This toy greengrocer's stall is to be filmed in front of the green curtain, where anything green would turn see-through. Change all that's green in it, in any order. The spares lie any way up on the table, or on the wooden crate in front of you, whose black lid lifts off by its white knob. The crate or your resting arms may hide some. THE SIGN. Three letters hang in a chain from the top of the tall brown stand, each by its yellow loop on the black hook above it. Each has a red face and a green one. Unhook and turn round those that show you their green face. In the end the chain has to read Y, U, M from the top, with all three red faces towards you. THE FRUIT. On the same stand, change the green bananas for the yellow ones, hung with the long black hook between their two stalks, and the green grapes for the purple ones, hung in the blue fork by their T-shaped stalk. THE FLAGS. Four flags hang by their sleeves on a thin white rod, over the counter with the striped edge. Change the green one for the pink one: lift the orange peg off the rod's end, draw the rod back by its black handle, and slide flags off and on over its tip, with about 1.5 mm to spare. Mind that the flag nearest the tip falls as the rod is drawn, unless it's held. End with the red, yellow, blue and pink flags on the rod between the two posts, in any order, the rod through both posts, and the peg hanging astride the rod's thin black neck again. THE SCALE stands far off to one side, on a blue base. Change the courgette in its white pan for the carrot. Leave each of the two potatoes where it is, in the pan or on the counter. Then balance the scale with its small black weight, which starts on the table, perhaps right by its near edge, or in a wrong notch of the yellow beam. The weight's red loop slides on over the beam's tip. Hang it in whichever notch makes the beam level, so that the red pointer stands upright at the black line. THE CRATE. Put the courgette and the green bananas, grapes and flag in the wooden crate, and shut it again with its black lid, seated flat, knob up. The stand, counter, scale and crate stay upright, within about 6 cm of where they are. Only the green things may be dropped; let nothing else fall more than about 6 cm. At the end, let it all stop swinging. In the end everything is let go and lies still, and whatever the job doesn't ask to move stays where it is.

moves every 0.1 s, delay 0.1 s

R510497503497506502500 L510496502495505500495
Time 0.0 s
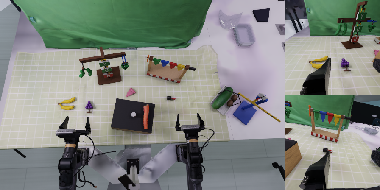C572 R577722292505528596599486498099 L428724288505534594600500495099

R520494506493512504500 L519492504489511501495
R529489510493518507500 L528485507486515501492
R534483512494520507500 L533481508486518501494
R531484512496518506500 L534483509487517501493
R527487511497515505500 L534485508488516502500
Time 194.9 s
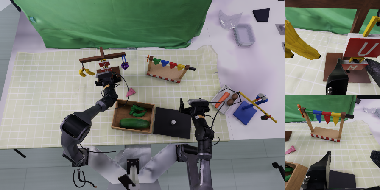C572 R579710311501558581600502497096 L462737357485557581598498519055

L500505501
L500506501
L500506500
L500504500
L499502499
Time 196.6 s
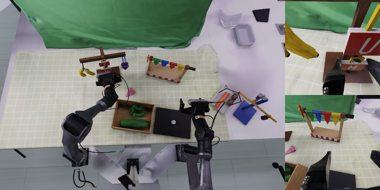C572 R579710311501558581600502497096 L462739358485557581598499519067

hold
hold
hold
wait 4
R500498506501503506500 L503491488
R499497513503506511500 L507482476501501499500
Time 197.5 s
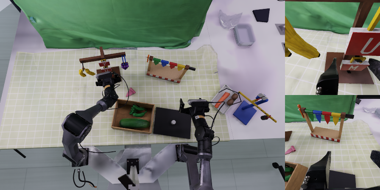C572 R579710311501558581600502497096 L462739357484556581598499519073

R499496513503506511500 L508480476
R499494515504508515493 L515477479502503499500
R499492517505510517493 L521477480502504500500
R499491519506511518491 L530475487504506500500
R500492518506511518495 L535474494505507500500
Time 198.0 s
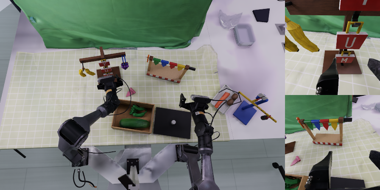C572 R579708317500555583597519488089 L467732349487554583599499516073

R501493515505509515500 L533475501506507500500
R501494513504509514495 L535472502506507499500
R501495513504508514495 L537471502507508499500
R501495513504509515500 L540471501507509500500
R501496509503506509500 L529480501505506500500
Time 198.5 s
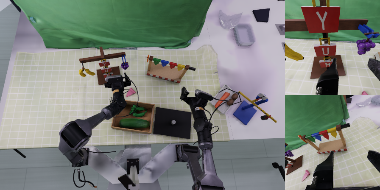C572 R579705323500550586589540477081 L480723350496547588600498506073

R501496509503506510494 L530480501506507500500
R502497511503507511494 L534478502507507500500
R502497512503508512500 L542475503508509500500
R503496512504509513495 L545476506509510500500
R503496512504509513495 L545479509510511500500
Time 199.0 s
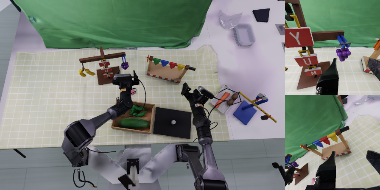C572 R580705328501548588580553471074 L493716352504540592600498496073

R503496511504509513500 L546481511510511500500
R502497508503506509500 L534487508507508499500
R502498505502505507500 L535488509506509498492
R502498504502504505500 L538488513508510498492
R502498503501503505500 L540488515508511498500
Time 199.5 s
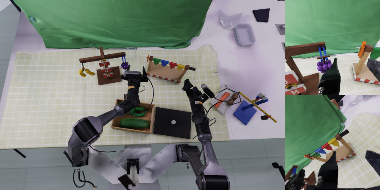C572 R581704331503545589569564466071 L506712358514529595599501486068

R501498503501503505500 L538485512509510497500
R501498502501502504500 L534482510509510497500
R501499502501502504500 L523484507506507497500
R501499502501502503500 L513489503503504498500
R500499502501502503500 L506493501
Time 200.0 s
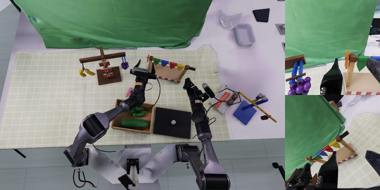C572 R582703332504544590565567464071 L519708363525518595597502474066

R499499502501501503500 L503495501
R499499502501501503500 L503495501
R499499501 L503495501
R498500501501500503500 L502496501
R498500501 L501498501
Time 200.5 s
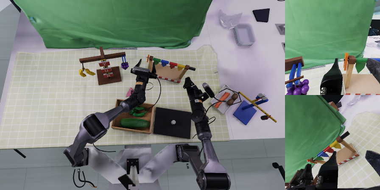C572 R581703333504543590562570464071 L520707363526517595596501473066

hold
R500500501501500502500
R501501503501501503495
R502502504501503504495
R503502509502506508493
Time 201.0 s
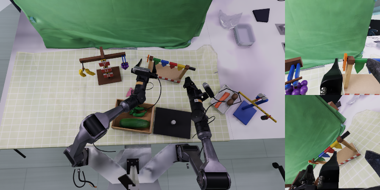C572 R581703334504543590559572463068 L520707363527517595596500473066

R504502512503508512495
R505502514504511516492
R506502515505512518494
R506502516506513518493
R506502515506513519495
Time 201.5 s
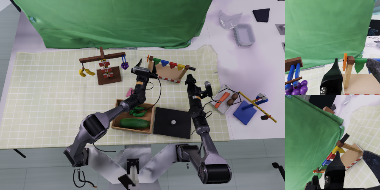C572 R583705340509541591535584459055 L520707363527517595596500473066

R506502514506514519495
R507503513505514518500
R506502509504510513500
R505503507504509511500
R504503506504508511500
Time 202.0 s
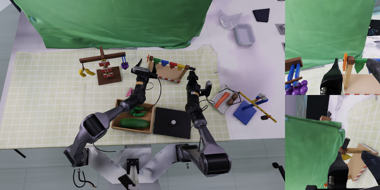C572 R586706344515538591512591460050 L520707363527517595596500473066

R504503506504508511500
R504503505503507509500
R504502505504508510500
R504502506505509511500
R504501504504508510500
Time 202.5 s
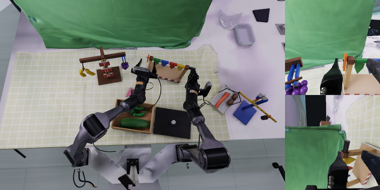C572 R587708347519536591495593464050 L520707363527517595596500473066

R503500502502505506500
R502500500501502503500
hold
hold
hold
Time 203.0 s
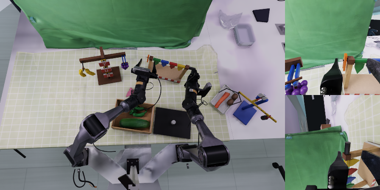C572 R588708348522535591486594468050 L520707363527517595596500473066

hold
R504506508499501500486 L501503505499500500473
R508512516498501500486 L501506511499500501473
R508512520499501500492 L501508515499500501467
R509508520 L501510517499500501480
